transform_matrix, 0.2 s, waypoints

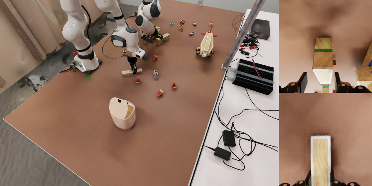R 358 -421 15, 0 0 -100, 75 -66 0, 32. L 371 22 74, 19 68 -71, -96 26 -1, 50. Camera 861 -1146 848, -33 52 -78, 87 50 -3
right matrix: 0.662 0.749 0.000 0.358 0.749 -0.662 -0.003 -0.421 -0.002 0.002 -1.000 0.015; gripper: 0.032
left matrix: -0.180 -0.965 0.191 0.371 -0.684 0.263 0.680 0.022 -0.706 -0.008 -0.708 0.074; gripper: 0.050

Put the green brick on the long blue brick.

right matrix: 0.662 0.749 -0.001 0.355 0.749 -0.662 -0.004 -0.422 -0.004 0.002 -1.000 0.015; gripper: 0.000
left matrix: -0.178 -0.967 0.182 0.374 -0.686 0.255 0.681 0.047 -0.705 -0.003 -0.709 0.059; gripper: 0.049
